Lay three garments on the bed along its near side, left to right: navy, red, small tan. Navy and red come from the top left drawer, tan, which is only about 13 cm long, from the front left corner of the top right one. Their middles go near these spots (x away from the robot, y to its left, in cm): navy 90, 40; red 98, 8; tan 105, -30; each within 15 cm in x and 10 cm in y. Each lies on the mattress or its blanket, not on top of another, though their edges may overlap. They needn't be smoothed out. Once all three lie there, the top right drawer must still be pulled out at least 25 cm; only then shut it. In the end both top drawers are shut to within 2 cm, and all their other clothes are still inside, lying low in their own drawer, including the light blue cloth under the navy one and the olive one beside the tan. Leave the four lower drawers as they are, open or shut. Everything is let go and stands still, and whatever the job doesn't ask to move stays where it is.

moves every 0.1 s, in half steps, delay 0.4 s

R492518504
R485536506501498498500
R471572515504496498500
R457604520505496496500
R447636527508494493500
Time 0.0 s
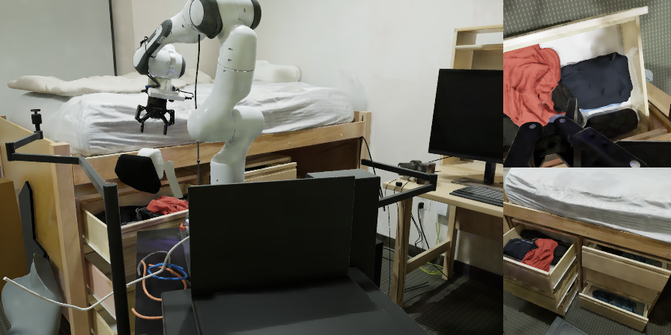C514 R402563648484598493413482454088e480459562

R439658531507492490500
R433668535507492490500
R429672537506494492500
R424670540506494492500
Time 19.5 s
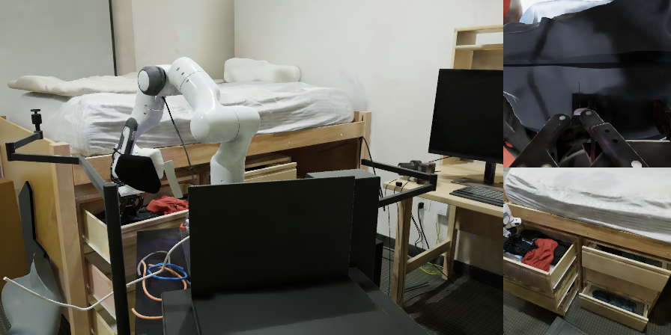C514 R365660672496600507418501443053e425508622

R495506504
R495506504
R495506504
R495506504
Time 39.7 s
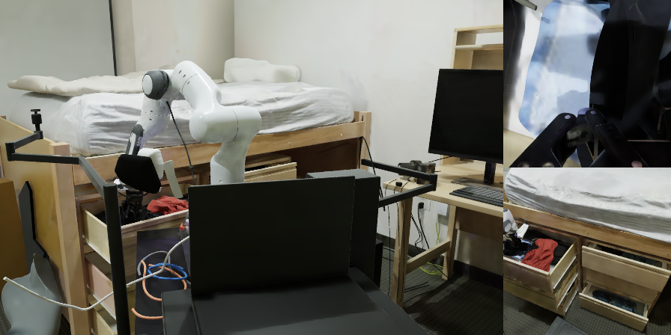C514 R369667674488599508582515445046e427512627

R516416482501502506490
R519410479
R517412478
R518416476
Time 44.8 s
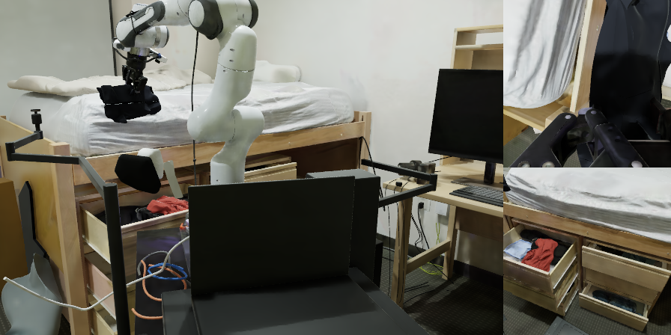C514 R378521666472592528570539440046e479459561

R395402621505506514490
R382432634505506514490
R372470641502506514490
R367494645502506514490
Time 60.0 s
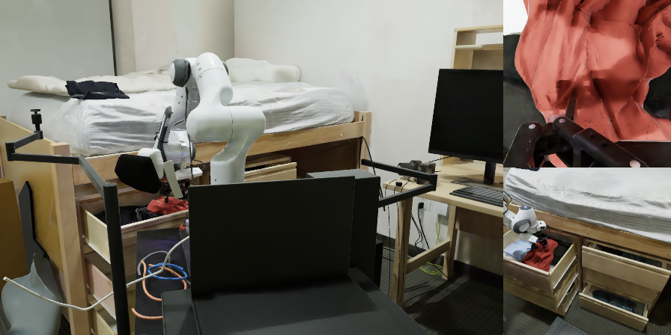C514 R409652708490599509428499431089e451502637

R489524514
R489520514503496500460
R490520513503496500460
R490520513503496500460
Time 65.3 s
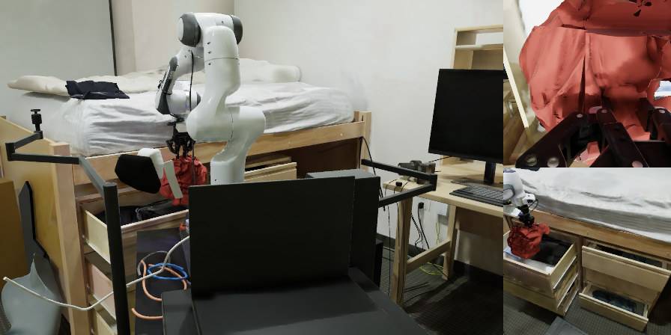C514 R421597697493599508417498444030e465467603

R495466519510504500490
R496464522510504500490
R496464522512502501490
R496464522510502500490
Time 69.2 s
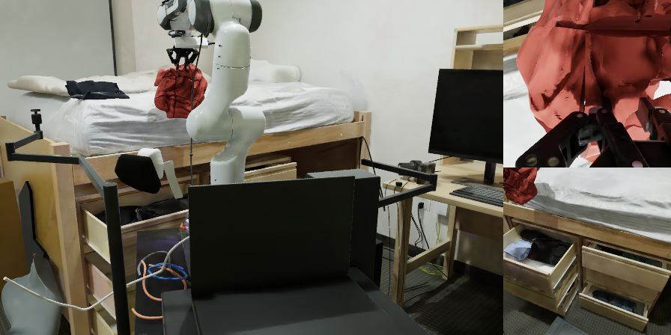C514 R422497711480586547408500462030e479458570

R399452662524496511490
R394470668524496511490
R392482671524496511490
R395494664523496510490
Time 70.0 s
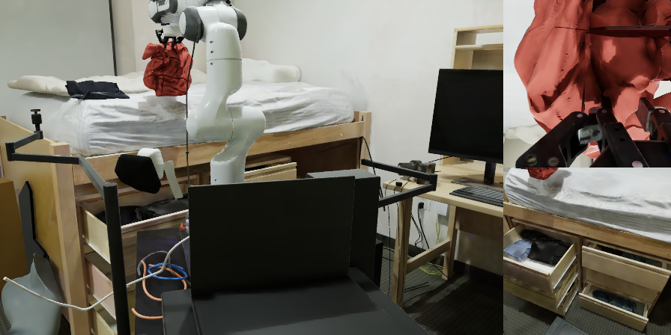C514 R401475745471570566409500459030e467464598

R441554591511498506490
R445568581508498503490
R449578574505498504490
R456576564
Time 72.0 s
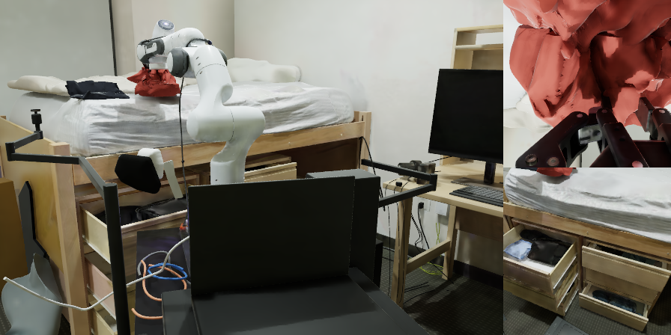C514 R375502780464557574410501456030e450493630

hold
hold
hold
R501502496
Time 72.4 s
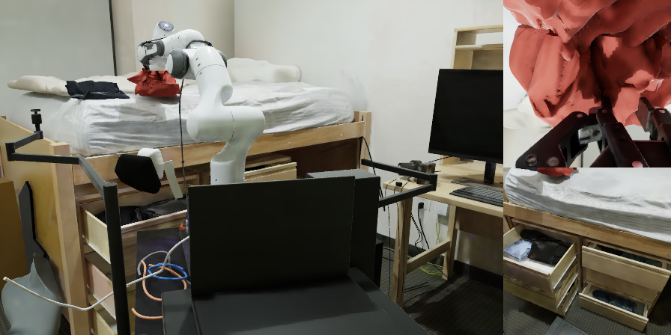C514 R375503781464557574410500456030e450494631

R501502496
R501502496
R501502496
R501502496
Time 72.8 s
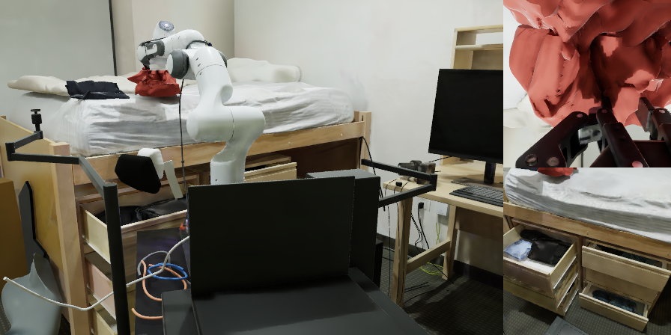C514 R375502781464557574410500456030e450494631

R502502497498500499531
R502502497498500499531
R502502497498500499531
R502502497498500499529
R502502497498500499521
R502502497498500499512
R502502497
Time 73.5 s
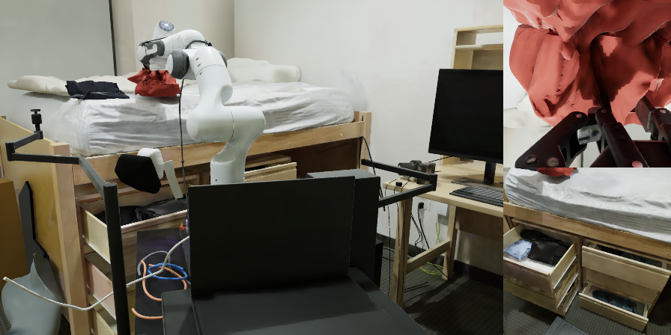C514 R375502781464557574410500456035e450494631

R502502497
R501502498
hold
hold
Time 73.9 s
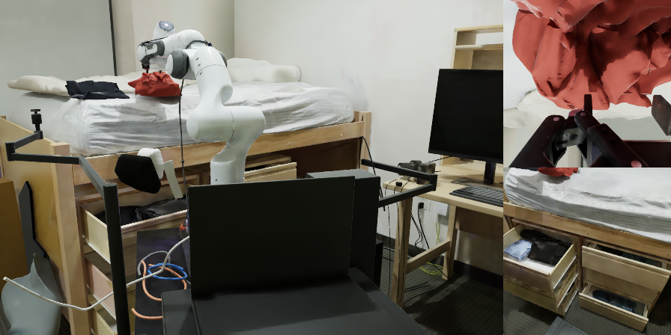C514 R375502781464557574410500456061e450494631

hold
hold
hold
R505488486500500500507
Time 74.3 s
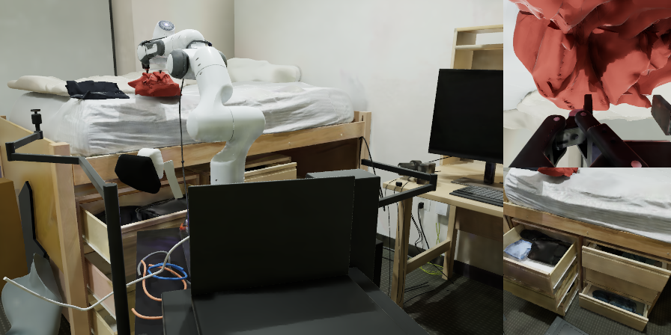C514 R375502781464557574410500456061e450494631

R512476474500500500507
R526454449500500500519
R536438430500500500513
R554432416496500499519
R567434405492502497510
R595450396482506494508
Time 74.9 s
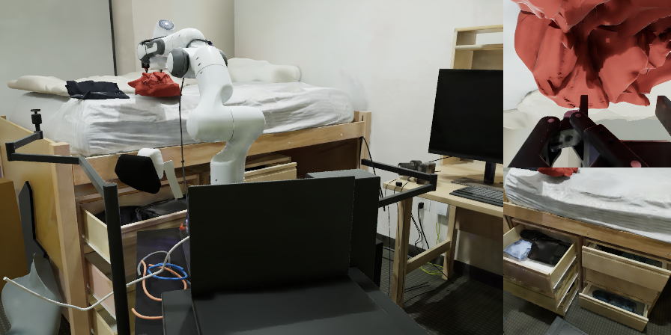C514 R376501780464558573410500456069e451491629

R613464388474508491500
R622474390470508490500
R621478394469510491500
R603484408473508492500
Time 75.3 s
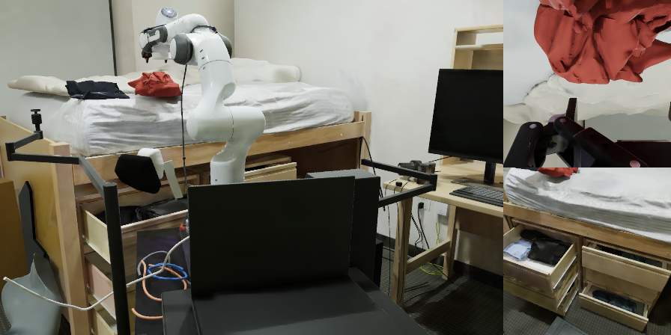C514 R383490770465559573410501457088e456480620

R585488422478506496500
R561494443484504498500
R543496460487502500500
R521500479493500502500
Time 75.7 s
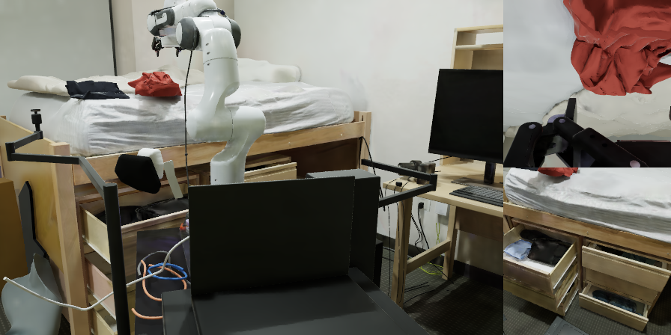C514 R400484756474571566408502461089e464469608

R505500494496498505500
R496500502498498506500
R494500505498496506500
R492498507501496506500
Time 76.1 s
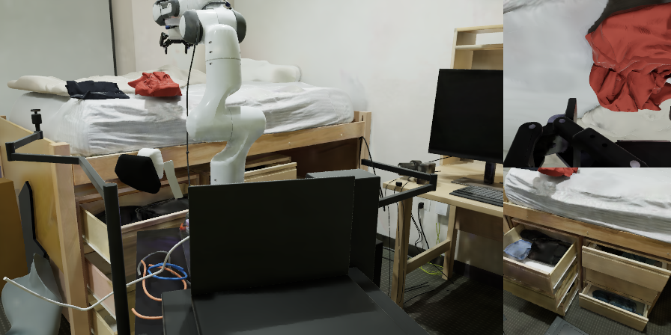C514 R411482746479577560406502465089e468465600

R494496508501496506500
R494494508
R496494509
R496494509
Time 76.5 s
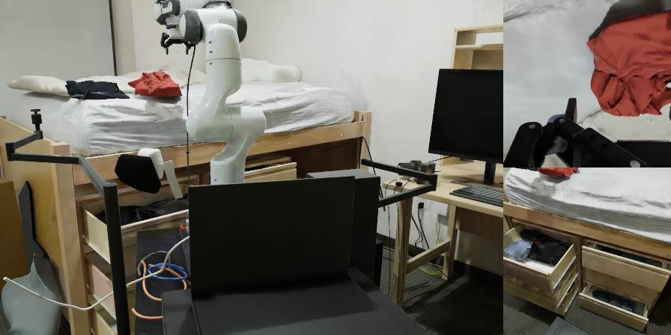C514 R412483745480578559406502465089e468464599

R496494509
R496494509
R497496508
R495498506
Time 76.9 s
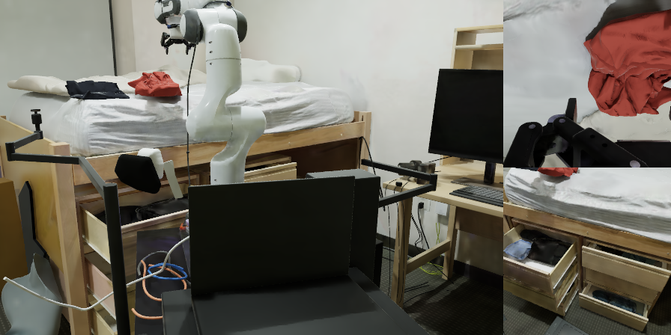C514 R412483745477578558407500464089e468464599

R496500505
R496500505
R498500503
hold
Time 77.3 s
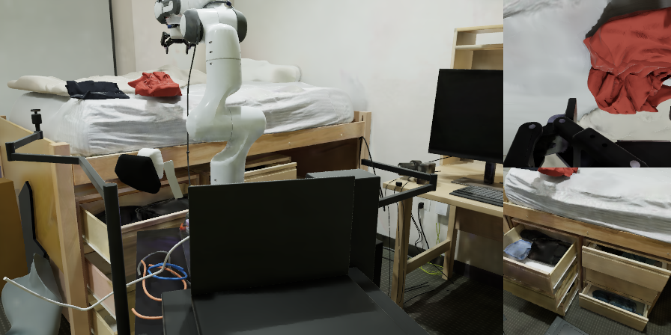C514 R412482745477578559407500464089e468464599

hold
hold
hold
hold
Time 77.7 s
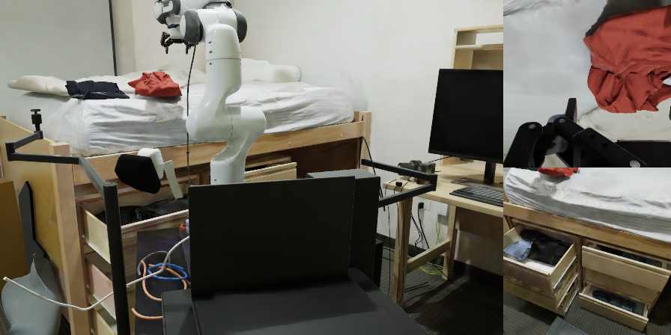C514 R412482746477577559407500464089e468465600

R510516490498500499500
R520530480497500498500
R542562459492500494488
R563590437489500491488
R584614413487498490480
R599628394486498489489
R607636380486498489480
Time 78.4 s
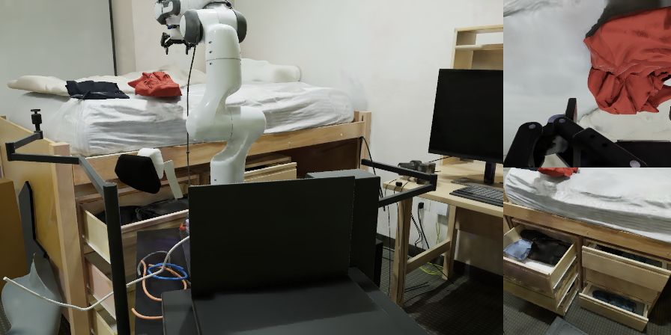C514 R412484746477578558407500463088e469464599

R608640371484498488488
R606642367486496489479
R605642369486496489488
R604642371486496489479
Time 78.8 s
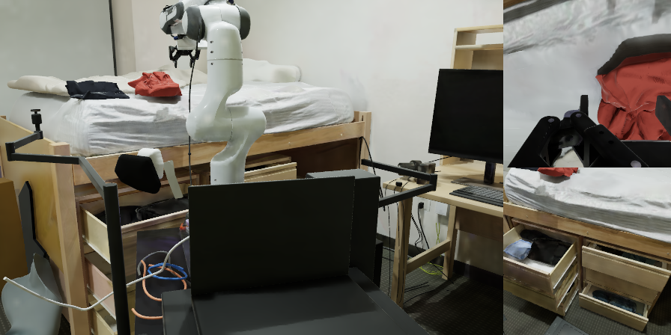C514 R422499740481583553407503463067e472462593

R603642372486496489487
R600638375486496489479
R601636378487496490487
R598636381489496489479
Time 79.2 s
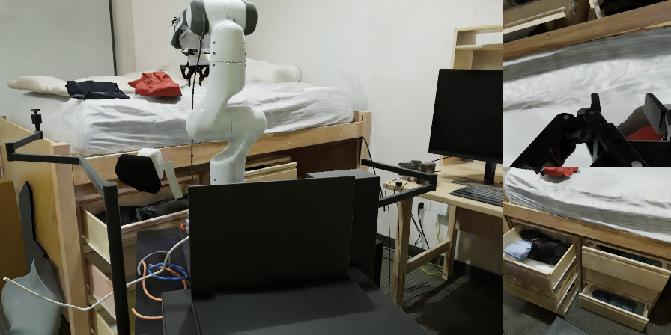C514 R436519726486588545408505461046e477459582

R597638386490496487486
R593644392490494487478
R588648398490492487485
R580652408490490487487
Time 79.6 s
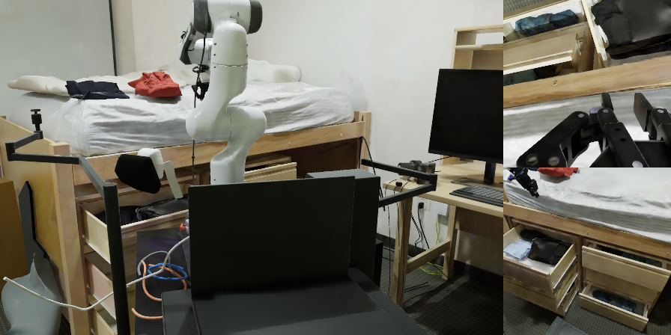C514 R450540712490592537409506460026e480458574

R576656417493490487493
R569664429493488487500
R562670439491488488500
R554678449491486488500
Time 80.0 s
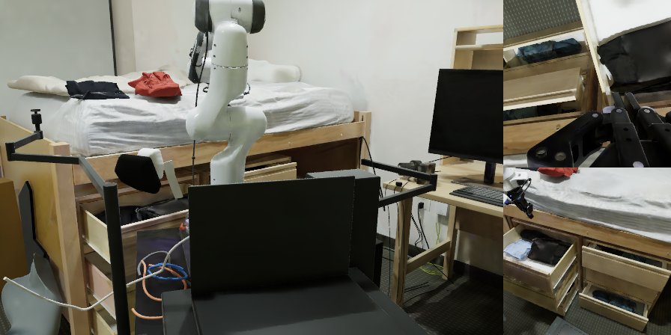C514 R463562699493595529410507457005e482458571

R550682458493484490500
R545684464492484491500
R540688468493484492500
R534686476493484492500
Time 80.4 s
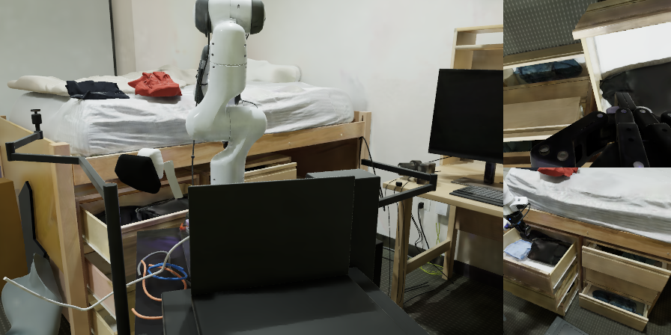C514 R472586689497597525413509452001e482459577

R526686479493484492500
R517676491496486495500
R509666502500488497500
R500648510501490498500
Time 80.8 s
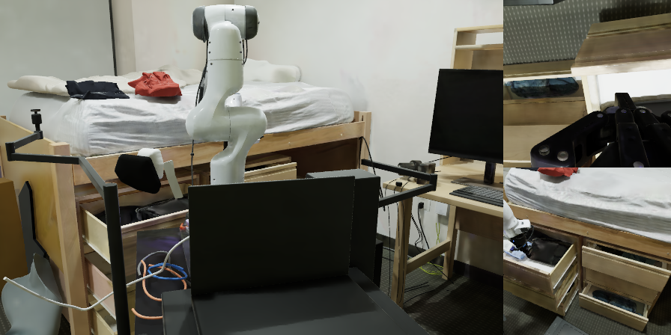C514 R479612684498598521417510446001e478464597

R492634514503492500500
R487604517503492502500
R483580515505492504500
R486546515505494504500
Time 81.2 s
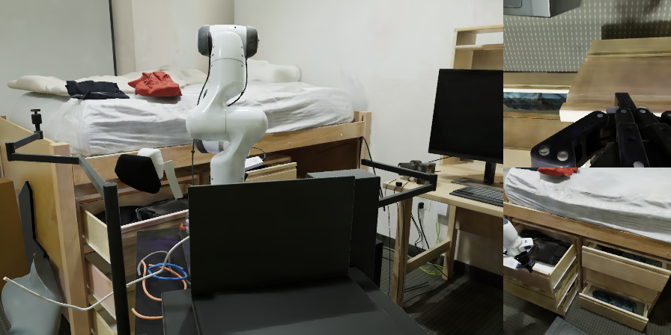C514 R483636681501598519421513440001e479476621

R490520510505496504500
R488502509
R488492506
R488490503
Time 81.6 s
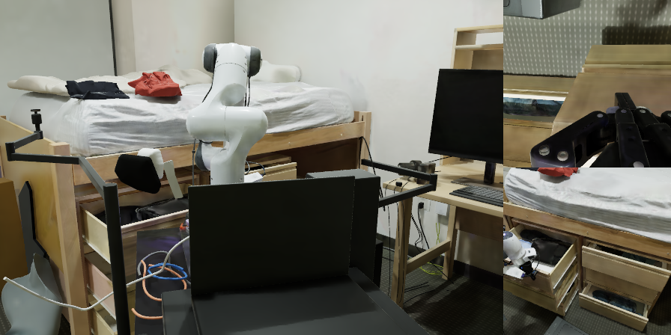C514 R482653681502598520423514438001e482490635

R489490501
R493492500
R497492498
R498494496
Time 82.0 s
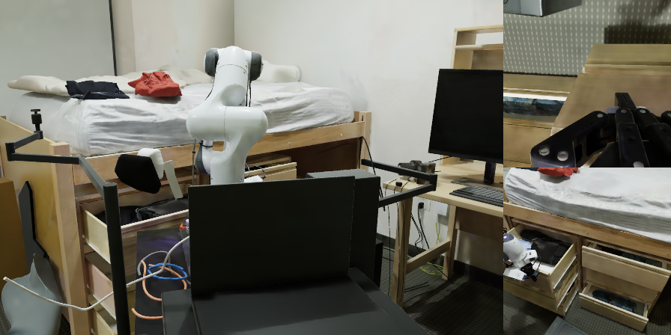C514 R482655683502598521423515438001e483493637

R498494493
R498494493
R498494493
R500494497
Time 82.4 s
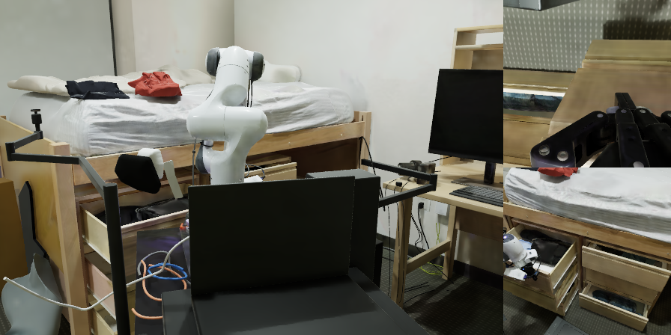C514 R481655683500598522424514437001e484493637

R501494498
R500496500
hold
hold
